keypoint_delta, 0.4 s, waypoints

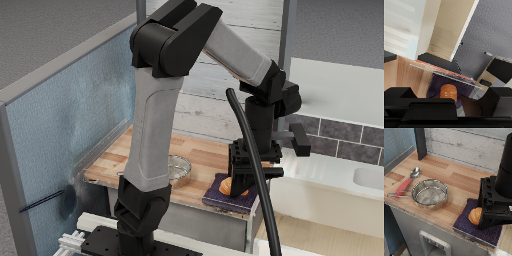R 84 620 871, -1 100 -1, 1 -1 -100, 62. Camera 647, 0 49 87, 100 0 0

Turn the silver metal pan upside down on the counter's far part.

R458460520525502487530497499
